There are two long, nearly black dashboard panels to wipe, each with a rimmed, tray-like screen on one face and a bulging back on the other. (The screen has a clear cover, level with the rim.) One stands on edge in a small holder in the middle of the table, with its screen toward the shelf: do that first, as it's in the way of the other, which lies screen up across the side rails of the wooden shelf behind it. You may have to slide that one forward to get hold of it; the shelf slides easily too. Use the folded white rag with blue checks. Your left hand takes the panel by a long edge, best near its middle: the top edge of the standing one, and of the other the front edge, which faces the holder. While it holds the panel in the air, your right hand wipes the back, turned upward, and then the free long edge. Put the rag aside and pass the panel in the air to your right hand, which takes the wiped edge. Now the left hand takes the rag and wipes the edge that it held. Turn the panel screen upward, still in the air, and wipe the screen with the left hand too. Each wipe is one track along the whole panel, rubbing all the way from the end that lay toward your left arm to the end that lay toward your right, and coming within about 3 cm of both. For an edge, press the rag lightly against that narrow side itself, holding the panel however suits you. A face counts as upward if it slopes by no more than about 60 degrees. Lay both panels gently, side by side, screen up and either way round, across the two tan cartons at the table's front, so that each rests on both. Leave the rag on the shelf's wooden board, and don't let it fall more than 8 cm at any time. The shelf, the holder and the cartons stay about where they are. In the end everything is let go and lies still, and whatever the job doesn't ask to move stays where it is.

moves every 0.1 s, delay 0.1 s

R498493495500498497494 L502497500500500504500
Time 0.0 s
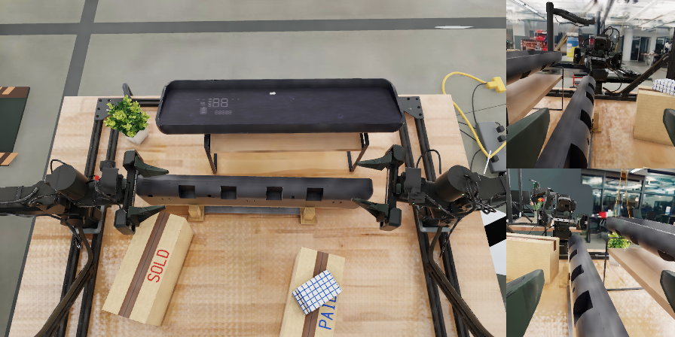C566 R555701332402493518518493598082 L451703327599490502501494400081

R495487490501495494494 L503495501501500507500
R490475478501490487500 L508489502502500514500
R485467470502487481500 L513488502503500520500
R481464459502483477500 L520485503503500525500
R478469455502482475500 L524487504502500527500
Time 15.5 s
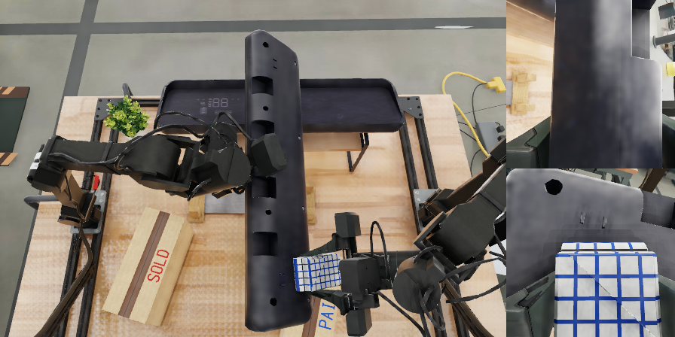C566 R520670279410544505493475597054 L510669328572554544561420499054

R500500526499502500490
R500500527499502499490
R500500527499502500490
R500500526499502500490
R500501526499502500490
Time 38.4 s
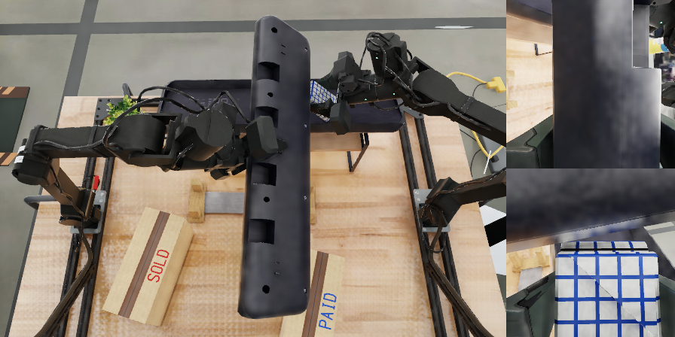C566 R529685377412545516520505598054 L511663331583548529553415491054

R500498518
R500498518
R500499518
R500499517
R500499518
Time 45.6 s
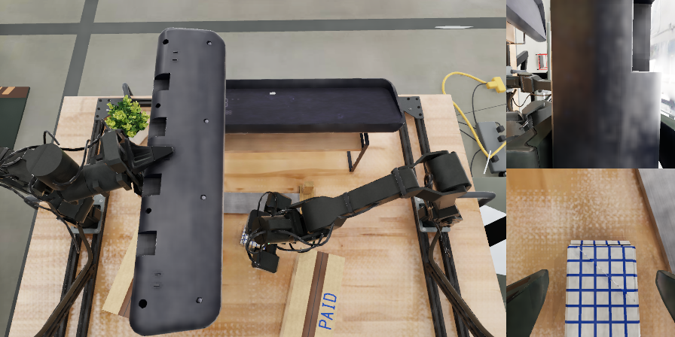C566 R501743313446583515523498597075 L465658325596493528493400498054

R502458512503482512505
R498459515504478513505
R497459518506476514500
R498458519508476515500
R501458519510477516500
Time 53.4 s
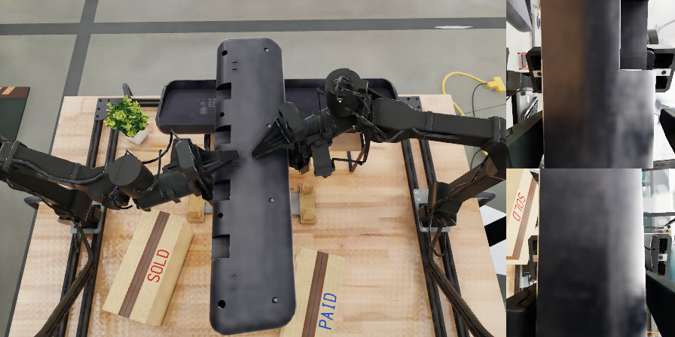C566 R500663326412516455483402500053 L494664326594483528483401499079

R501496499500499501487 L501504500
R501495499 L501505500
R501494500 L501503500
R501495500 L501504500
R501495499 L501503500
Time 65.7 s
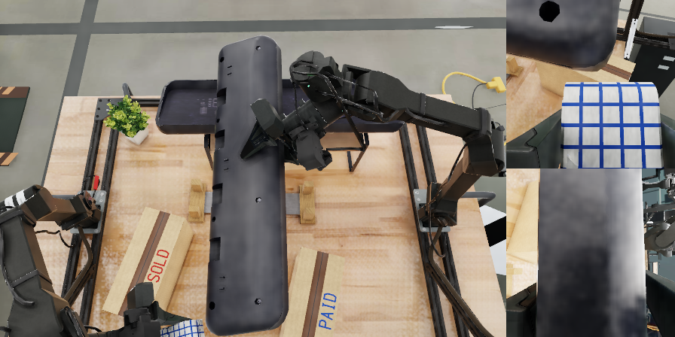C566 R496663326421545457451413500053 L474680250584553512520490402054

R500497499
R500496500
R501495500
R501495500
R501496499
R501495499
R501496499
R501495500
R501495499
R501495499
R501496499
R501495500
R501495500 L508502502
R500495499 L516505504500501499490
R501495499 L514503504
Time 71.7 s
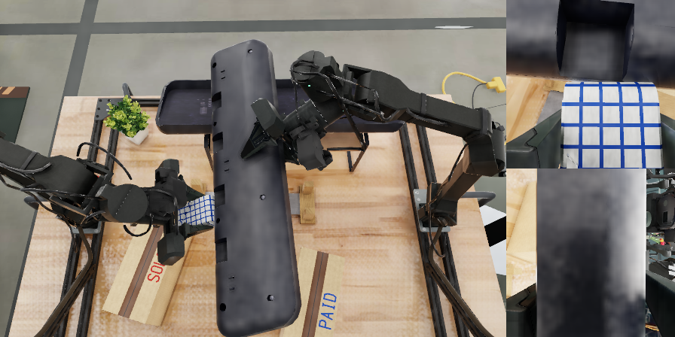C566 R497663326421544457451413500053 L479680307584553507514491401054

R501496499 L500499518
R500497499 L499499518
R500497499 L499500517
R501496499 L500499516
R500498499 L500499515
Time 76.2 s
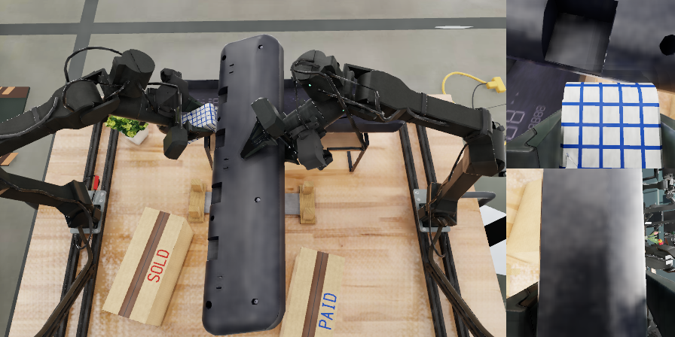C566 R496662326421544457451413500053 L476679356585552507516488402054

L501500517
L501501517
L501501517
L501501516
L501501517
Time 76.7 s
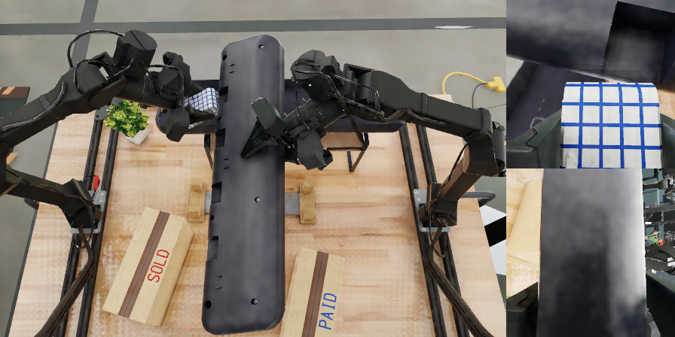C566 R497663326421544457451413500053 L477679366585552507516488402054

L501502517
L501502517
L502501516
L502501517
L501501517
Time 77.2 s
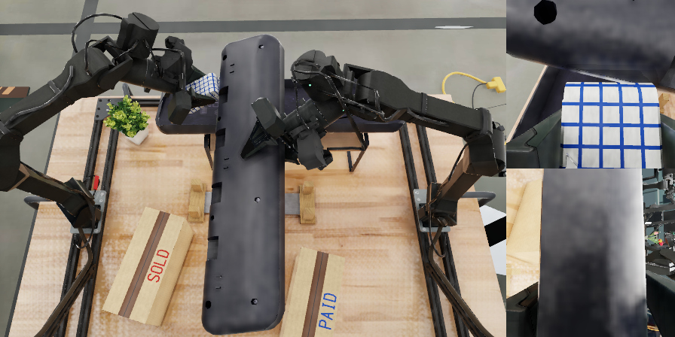C566 R497662326421544457451413500053 L477679376585552507516488402054

L501501517
L502501517
L502501517
L502502516
L502501517
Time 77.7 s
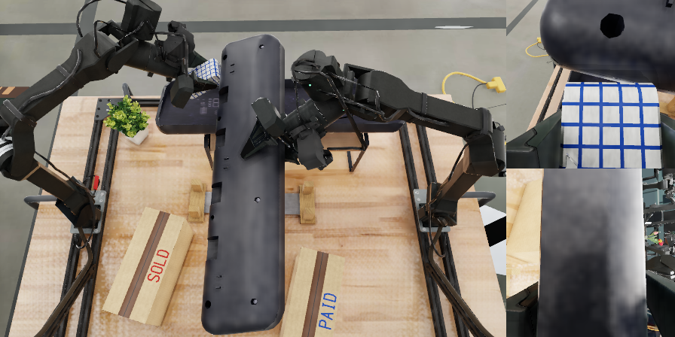C566 R497662326421544457451413500053 L477678385585552507516487402054

L502500517
L501501517
L502501517
L503501517
L504500517
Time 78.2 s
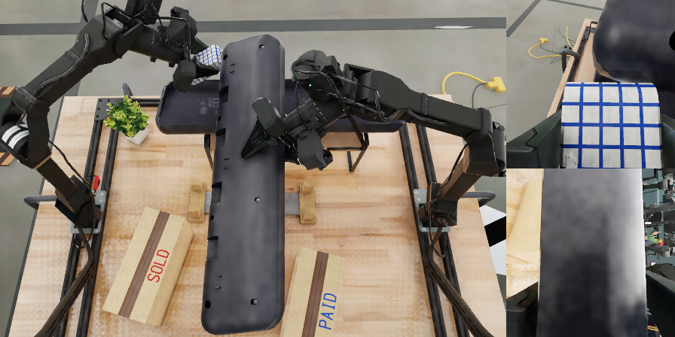C566 R497662326421544457451413500053 L478678395585552507516487402054

L504500516
L503500511
L503500507
L502501502
L502502500
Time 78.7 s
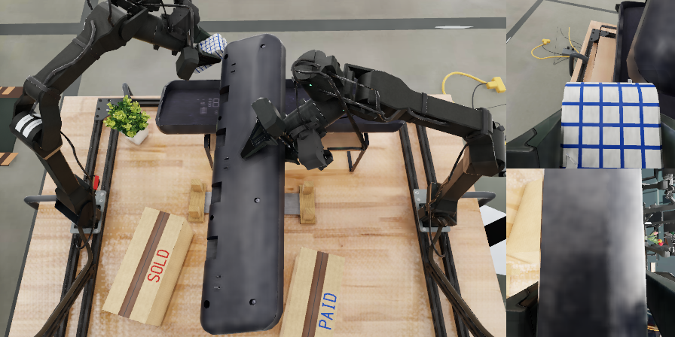C566 R497662326421544457452413500053 L479678402585552507516487402054

L501502499
L501502498
L501502498
L501502498
hold
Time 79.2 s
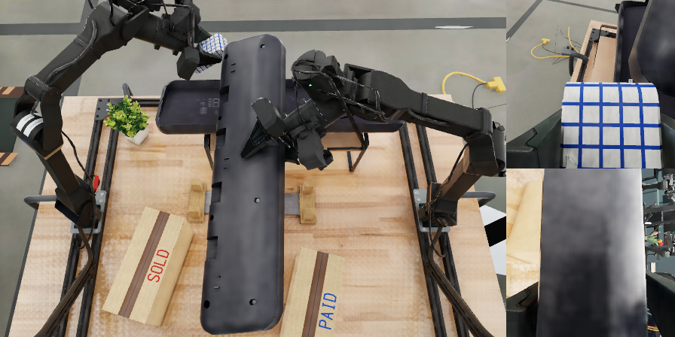C566 R497662326421544457452413500053 L479678402585552507516487402054

L501502498
L500502498
L500502498
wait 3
L501501500
L502500500
L503498501
L504497501
L504498506
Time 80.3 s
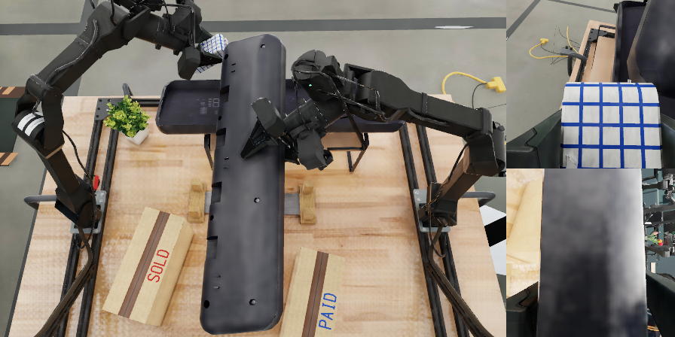C566 R497662326421544457452413500053 L480678402585552506515487402054

L505498508
L502500510
L497501512
R502496498499500501490 L489505510
R505494497497500502490 L485507506
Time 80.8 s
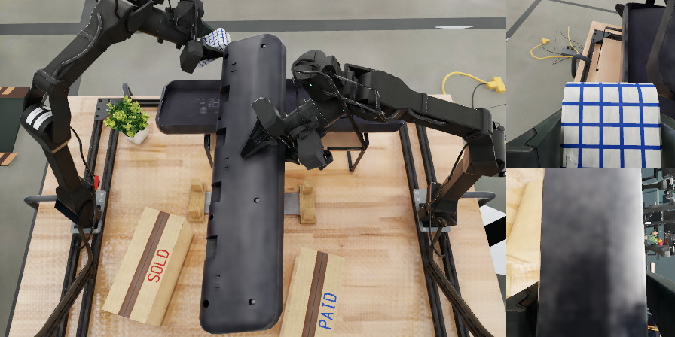C566 R497662326421544457452413500053 L480678406585552506515486402054

R513483491491502508490 L483508501
R519473487487503514490 L483504498499501499490
R523466482481505516490 L486501495
R524463481477505517490 L488499494
R518467481472506514490 L489498495499501499490
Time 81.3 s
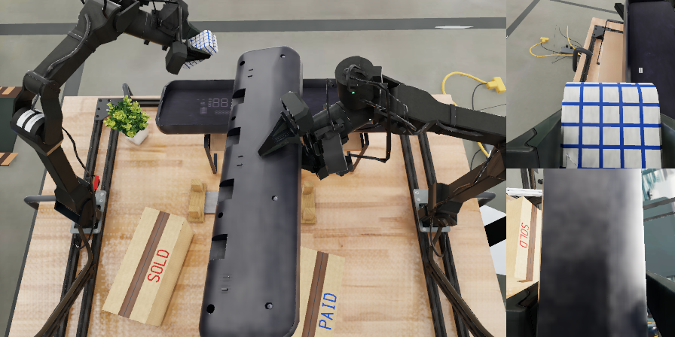C566 R504651320413518455469407522053 L472680406586551505515485402054

R512472483470506511490 L489497495
R508475484470506508490 L489498495498501499490
R507476485469506507490 L489497494
R505479488469505506490 L488498494498501499490
R504481490468505506490 L489498494
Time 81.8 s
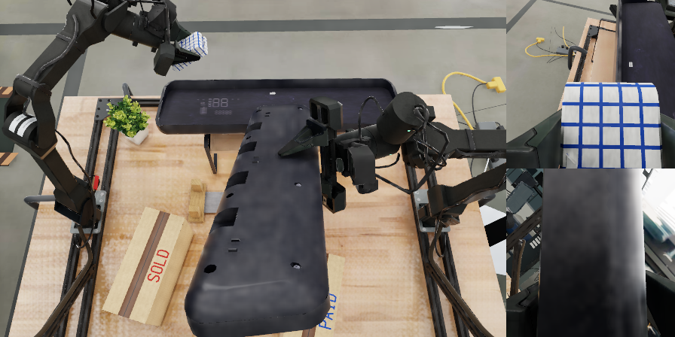C566 R510638311408483465488427568053 L467679404587550503513483402054

R501486494468504506490 L489498495498501499490
R499491497468503505490 L489498495
R497495500468502504490 L489497495499501499490
R495497502468501504490 L489498495499501499490
R495500504468502502490 L489498495498500499490
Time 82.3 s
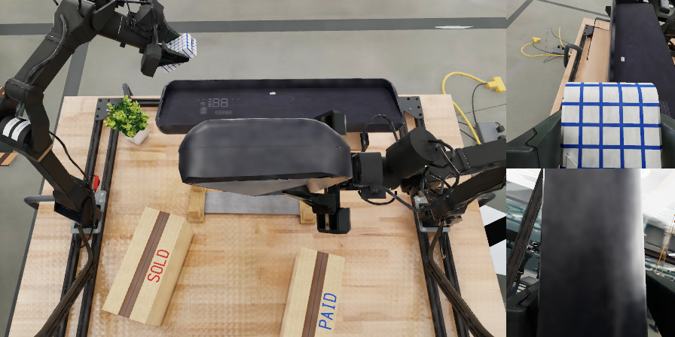C566 R510634308408462488498473596053 L461677401587549501512480403054

R495503505468502500490 L489498494
R495505508468503498490 L489498494499501499490
R494508509468502495490 L489498495499501499490
R495508511468502494490 L489498495498501499490
R494510512469502493490 L489498495
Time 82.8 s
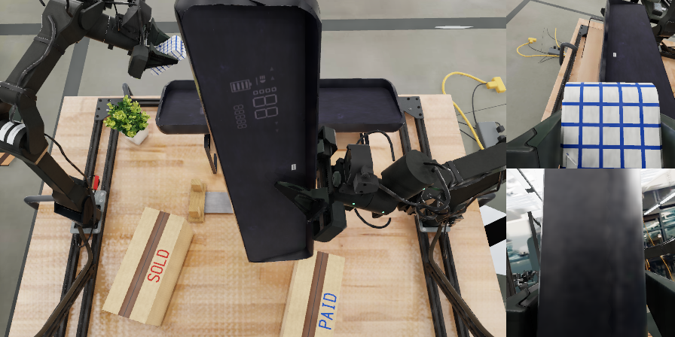C566 R507637311407466514505527596053 L455676399588547499511477403054

R494513512469504493490 L489497494499501499490
R493516513469505492490 L488497494499501498490
R493520514470506491490 L489498494
R493523515471508490490 L489498495498501499490
R493527514471509489490 L492497495
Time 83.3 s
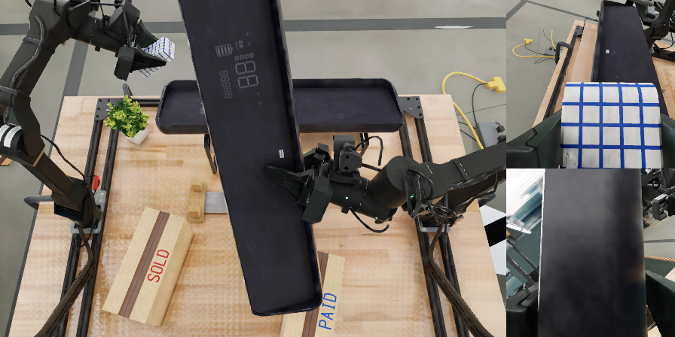C566 R504645316407493535520570569053 L449675396589545497509475404054

R492528515471510489490 L495495495
R491529515472510487490 L508492497499500499490
R490529514473511486490 L519488497
R489529512477511485490 L533483498
R487529510480511485490 L541481500
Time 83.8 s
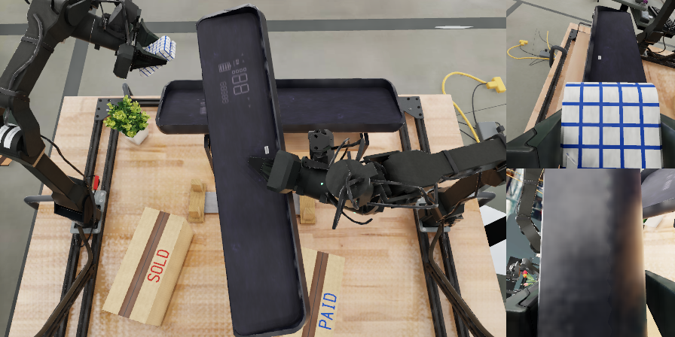C566 R500660322417533546547585524053 L453671394590544495508473404054

R489522507486509487490 L544480501
R491516504491507490490 L543481501
R496507503496503495490 L538487501
R499501502 L534492500
L526498500
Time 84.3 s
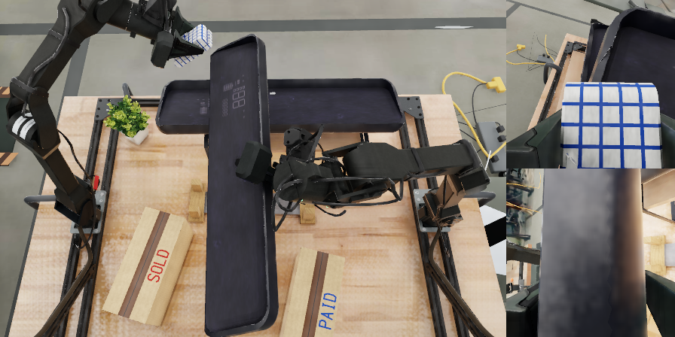C566 R496669324430555546563578502053 L474663394589544495508473404054

R501498502 L519502500
R501498501 L512503501
R500499502 L508502500
L504500500
hold
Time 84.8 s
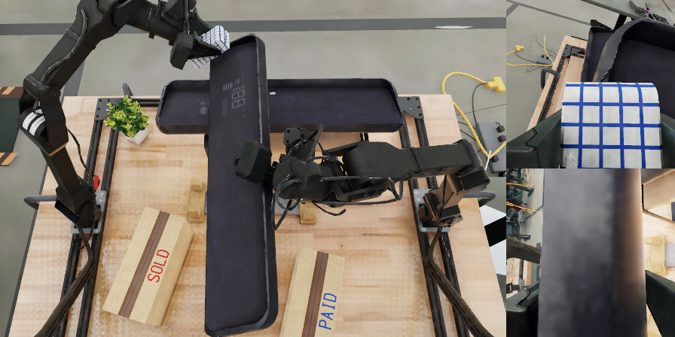C566 R496668324430555546563578502053 L481664394589545495508473404054

hold
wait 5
L498506499500499499490
L496512497500498499490
L499511498
L502507500
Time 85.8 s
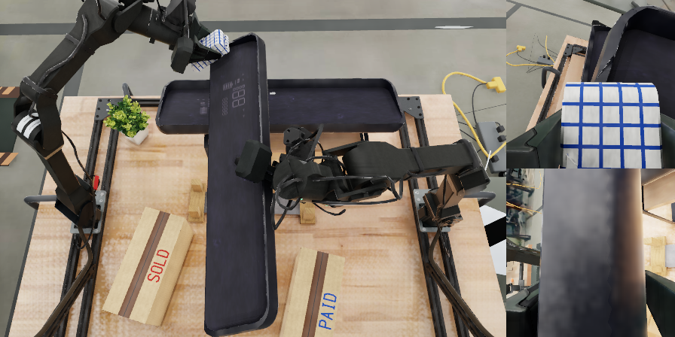C566 R496668325430555546563578502053 L481667394590544496509473404054

L502502500
L501502500
hold
hold
L501501497
L501501494
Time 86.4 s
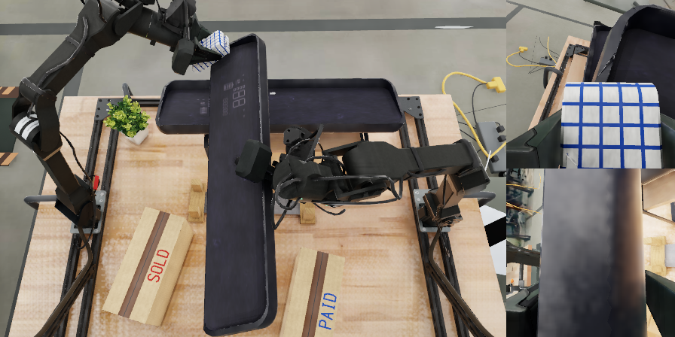C566 R496668325430555546563578502053 L481668394590544497510474404054

L501501488500501500490
L500500482
L501501478501502500490
L502501475
L501501474502502500490
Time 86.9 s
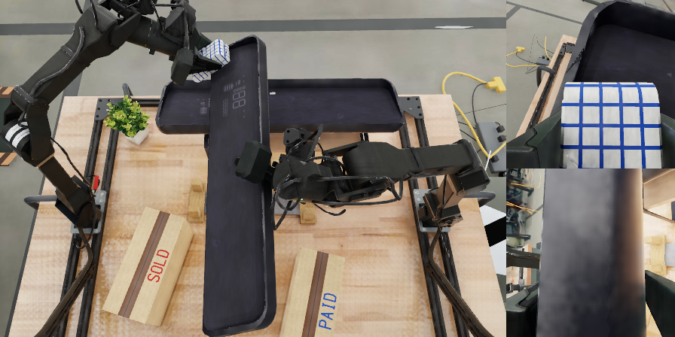C566 R496668324430555546563578502053 L481667387590544496508475404054

L501502474
L501502474501502501490
L501502474501502501490
L501501474501502500490
L501501475501502500490
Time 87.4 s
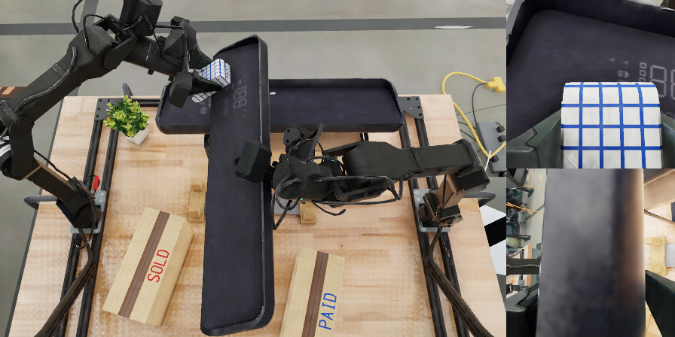C566 R496668325430555546563578502054 L482668374589545495506477403054

L501501475
L500501475501502500490
L500501474
L500501475502502500490
L501500474
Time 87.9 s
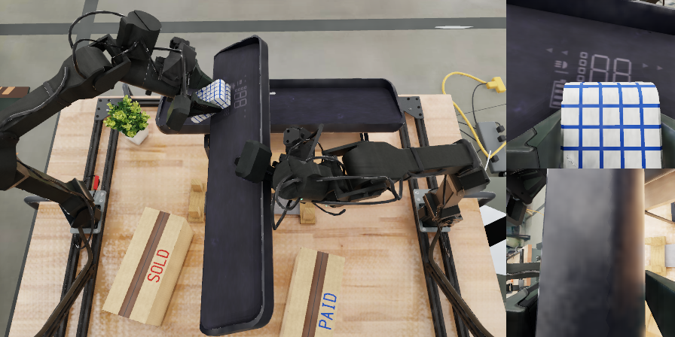C566 R496668325430555546563578502054 L483668361589545493502480402054

L501501474501502500490
L500500474502502500490
L500501474
L500500474501502500490
L501501475501502500490
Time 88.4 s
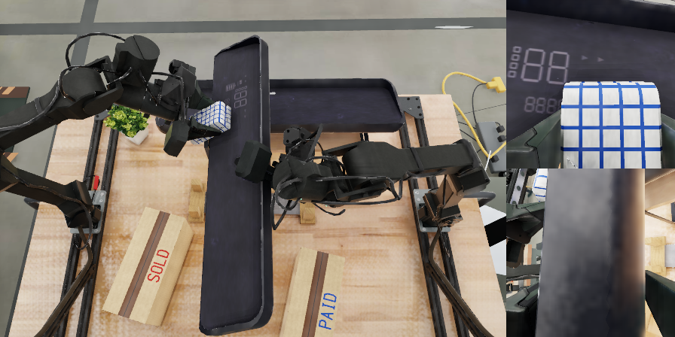C566 R496669325430555546563578502054 L483668347589545491499483402054

L501501475501502500490
L500501475501502501490
L500500476
L500501478501501500490
L500501482501501500490
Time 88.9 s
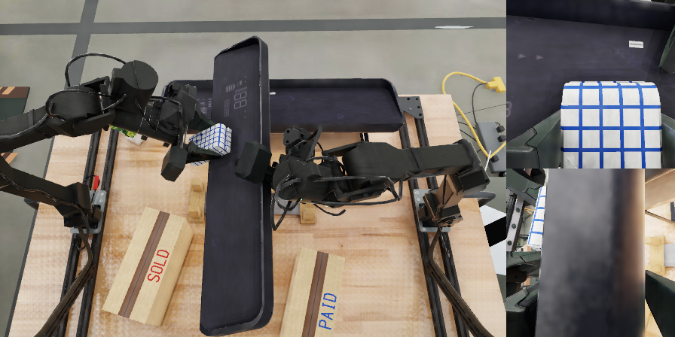C566 R496669324430555546563578502054 L484667334588546490496485401054

L500501486501501500490
L500501490
L500501493
L500501496
L500502499
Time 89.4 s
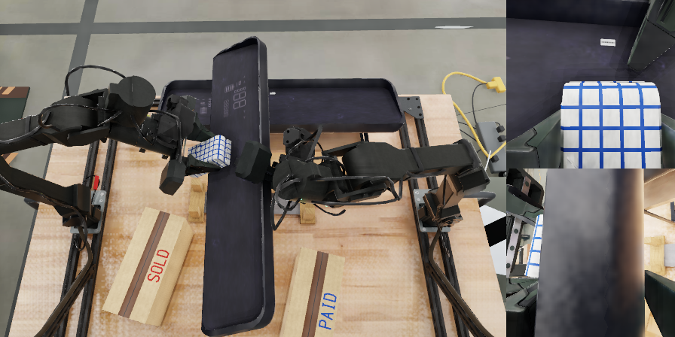C566 R496669324430555546563578502054 L484667330589545490496486401054

hold
hold
L500502499
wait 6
L500500498498501500490
L499499498497502500490
L499498496
L500499493
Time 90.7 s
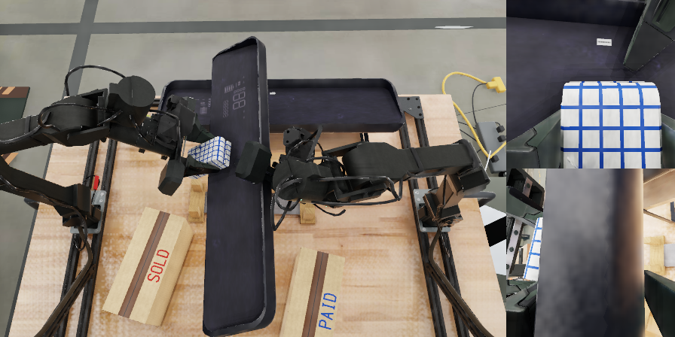C566 R496669324430555546563578503054 L483667329588545487494484401054

L500499491
L500499490
L500499486501501500490
L500499484
L500498481501502500490
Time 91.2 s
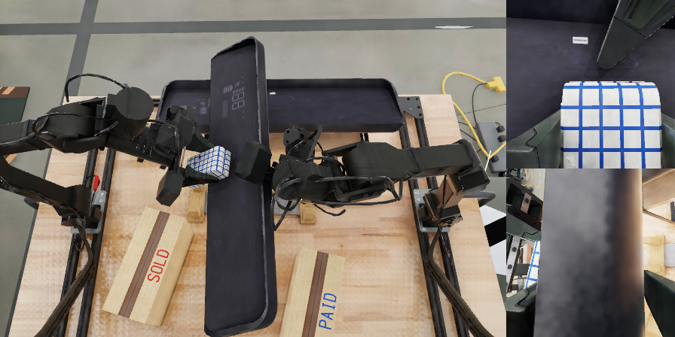C566 R496669324430555546563578503054 L483667323588545486493484401054

L501499480
L501499478501501500490
L501499477502501500490
L501498476501502499490
L502499476
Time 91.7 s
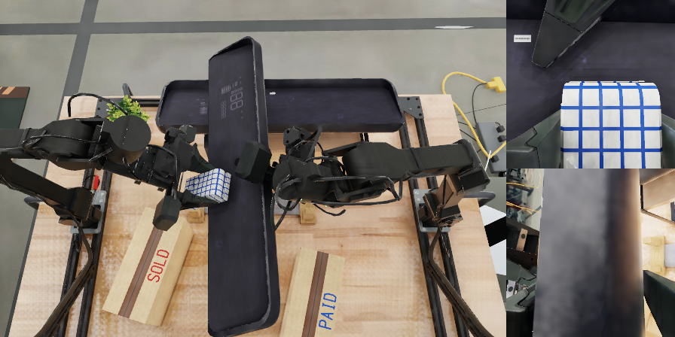C566 R496669324430555546563578503054 L484667311587546485490487401054

L502498475501501500490
L502500475
L501499476502501499490
L501499476501502499490
L502499476
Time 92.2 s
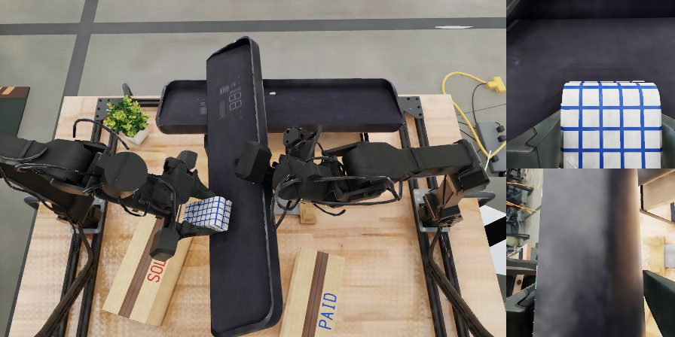C566 R496669324430555546563577503054 L484667298587546483487489401054

L502499476501501500490
L502498475
L502498475501501499490
L502499476502501499490
L502499476501501500490
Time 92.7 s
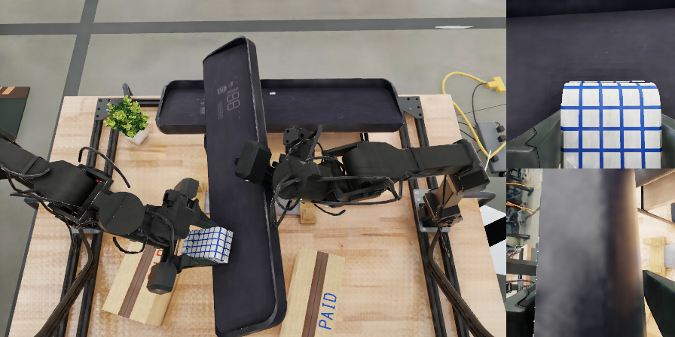C566 R496669325430555546563578503054 L485668285586547482484492402054

L502498476501501500490
L502498476501501499490
L502499476501501499490
L502498476501501499490
L502499476501501500490
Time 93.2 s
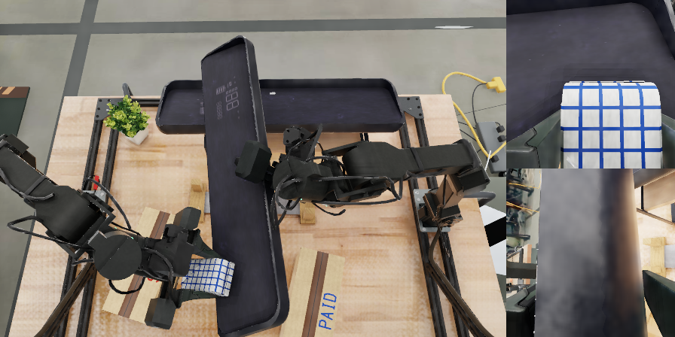C566 R496668325430555546563578503054 L486669272586547480481494402054

L502499476501502500490
L503498476
L503498475501501499490
L502499475
L502500476501501499490
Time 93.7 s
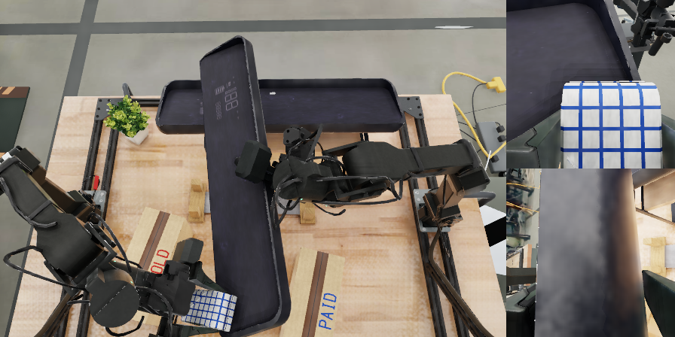C566 R496668325430555546563578503054 L487669259585548479478497403054

L502498479501502499490
L502498481
L502498487
L502498493
L501498498
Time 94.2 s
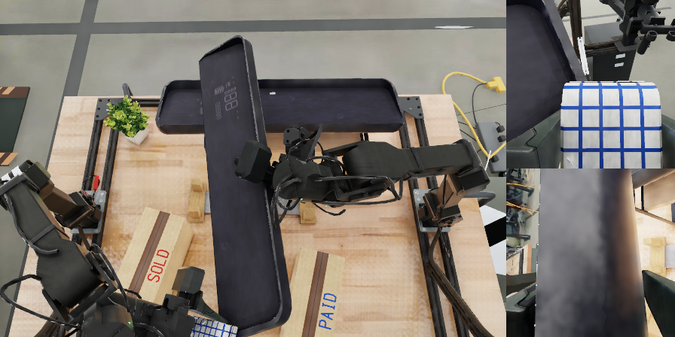C566 R496668325430555546563578503054 L487670249585548478475499403054

L501498500
L501498500
L501498500
L501497501
L501497501
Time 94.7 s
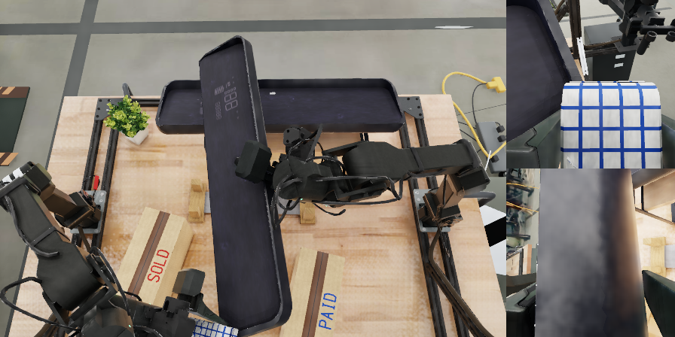C566 R496668325430555546563578503054 L487670248585548478475499403054

L501498502
L501498502
L501498502
L501497501
L501498501
L501498502
L501498502
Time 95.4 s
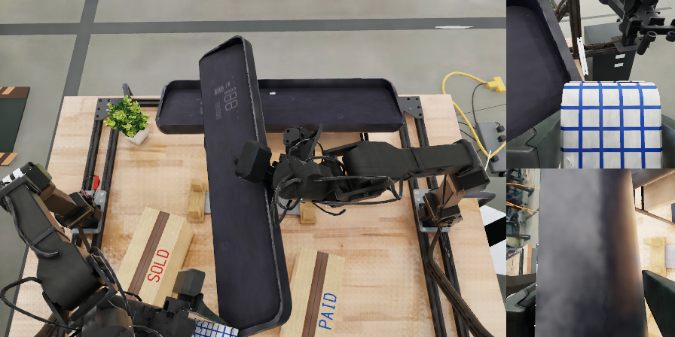C566 R496668325430555546563578503054 L487670248585548478475499403054

L500497501
L500497501
L501497502
L501498502
L500498501
L501498502
L500497501
L500498501
L501498501
L501498501
L501498501
L500497501
L501497499
L502498497
L502497494
L502497490
R503499500500501501490 L499495493500499500490
R505499499 L497492497501500501490
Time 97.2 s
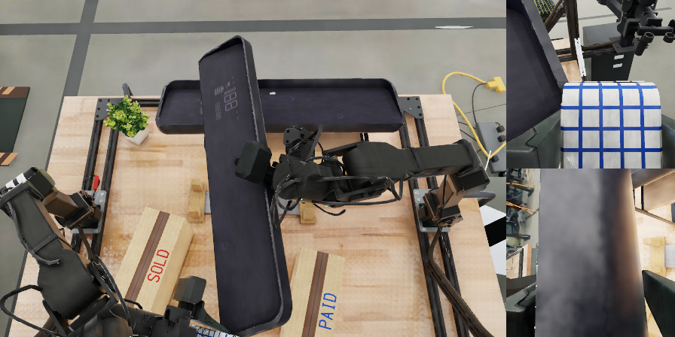C566 R496668325430555546563578503054 L488670245585548478475499403054

R517497499500501505490 L498496515503500504490
R526496499500502508490 L501501530506499506490
R539494499500503511490 L507513547507499508490
R548492498500504514490 L511523556508500510490
R553491498500504515490 L513531559507500511490
